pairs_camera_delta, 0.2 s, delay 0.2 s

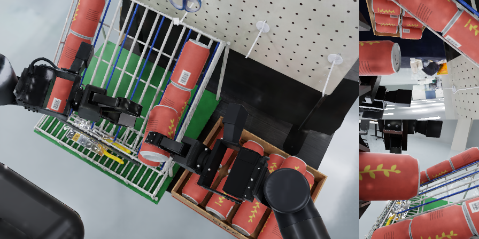R -46 52 838, -77 -25 59, 47 40 79, 63. L -95 -6 844, 94 28 18, 25 -28 -93, 75. Camera 1111, 0 -41 -91

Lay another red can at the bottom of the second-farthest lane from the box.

R: position x=+0 y=+0 z=+0 rotation rx=+0.1 ry=+0.0 rz=+0.0 grip=-40 | L: position x=+48 y=+18 z=+9 rotation rx=-0.5 ry=+0.0 rz=+0.6 grip=+13
